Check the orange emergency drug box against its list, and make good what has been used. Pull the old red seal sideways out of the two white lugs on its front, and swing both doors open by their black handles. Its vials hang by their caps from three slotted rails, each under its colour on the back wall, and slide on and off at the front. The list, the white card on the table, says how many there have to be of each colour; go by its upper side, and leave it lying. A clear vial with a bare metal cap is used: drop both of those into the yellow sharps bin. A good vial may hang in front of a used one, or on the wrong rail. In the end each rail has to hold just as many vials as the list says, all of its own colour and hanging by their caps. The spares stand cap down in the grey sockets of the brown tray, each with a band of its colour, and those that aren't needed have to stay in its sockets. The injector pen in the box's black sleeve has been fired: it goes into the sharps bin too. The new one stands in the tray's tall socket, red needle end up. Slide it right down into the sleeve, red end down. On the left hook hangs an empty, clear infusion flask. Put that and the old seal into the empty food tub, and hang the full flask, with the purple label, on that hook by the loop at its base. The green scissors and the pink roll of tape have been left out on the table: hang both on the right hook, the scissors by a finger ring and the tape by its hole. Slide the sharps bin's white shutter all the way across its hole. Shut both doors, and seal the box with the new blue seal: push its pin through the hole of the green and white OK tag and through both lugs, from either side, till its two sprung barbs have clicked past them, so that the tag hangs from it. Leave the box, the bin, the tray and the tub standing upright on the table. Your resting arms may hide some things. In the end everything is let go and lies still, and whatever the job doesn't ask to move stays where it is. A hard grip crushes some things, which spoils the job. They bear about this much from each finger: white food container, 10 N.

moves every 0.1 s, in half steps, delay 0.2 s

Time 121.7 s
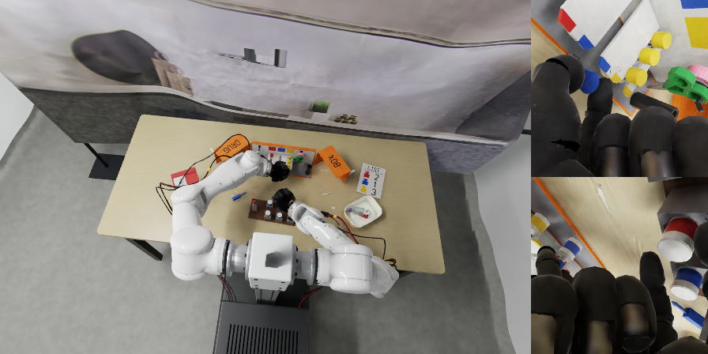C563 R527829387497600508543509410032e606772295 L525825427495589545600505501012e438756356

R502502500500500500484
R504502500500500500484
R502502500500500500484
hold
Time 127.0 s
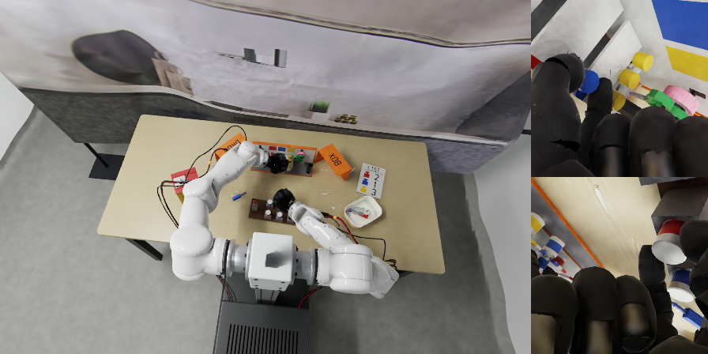C563 R527829387496600509543510410020e606772295 L527824436507592538600493498012e449752361

hold
hold
hold
L500500500500500500514
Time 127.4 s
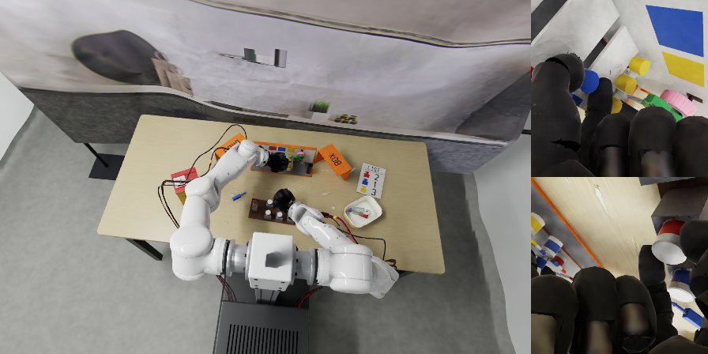C563 R527829387496600509543510410019e606772295 L527824438507592538600493498011e451752362

L500500500500500500512
L500500500500500500508
hold
hold
hold
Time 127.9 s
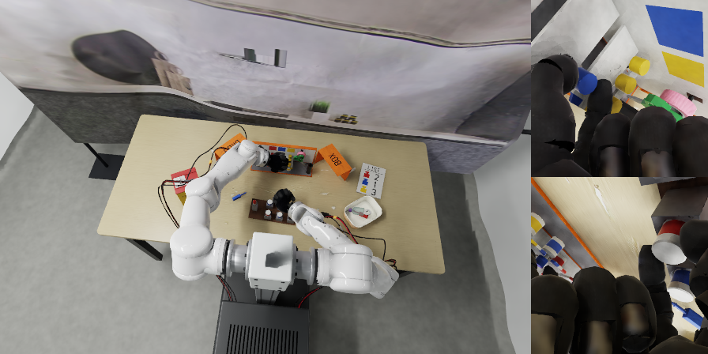C563 R527829387496600509543510410019e606772295 L527824438507592538600493498017e450752362

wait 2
L500486496
L499470492
R500480500 L497458468497498494512
R500460500 L494456444497498490512
R496444502 L494452442493496473506
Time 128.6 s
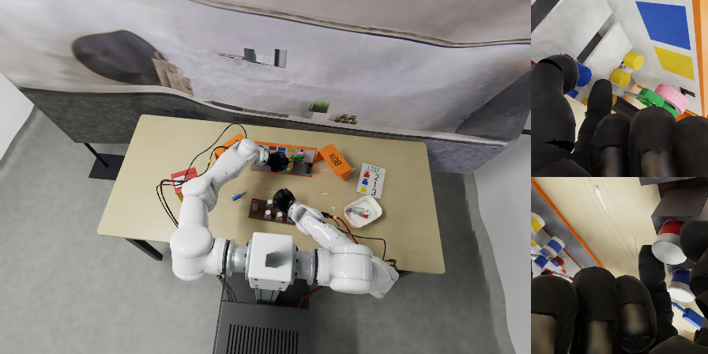C563 R527829386496600508542509410019e606772295 L527820436507592537600493499020e446752361

R492438505502500502490 L499446452492492457500
R495428511501502514490 L494448462489490453500
R500414518501504526490 L494450460489490453500
R511428525500506540490 L494450462489490453500
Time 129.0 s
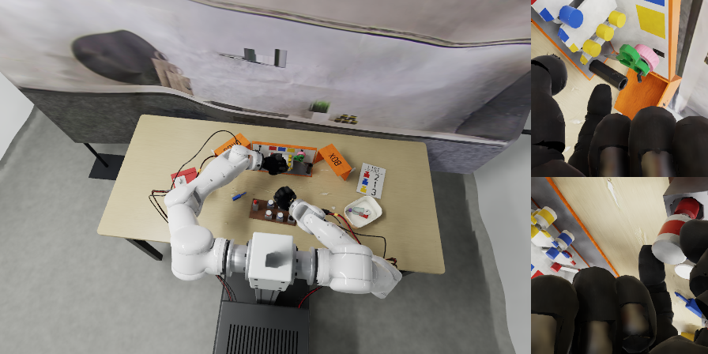C563 R527821386495600506542508409019e608770295 L526809426526590534596471504028e432756353

R511444527499508550490 L494452458489492453500
R521460526497510551490 L494452460489490453500
R521460526497510551490 L496450460487490453500
R521462528497510551490 L496450460487490453500
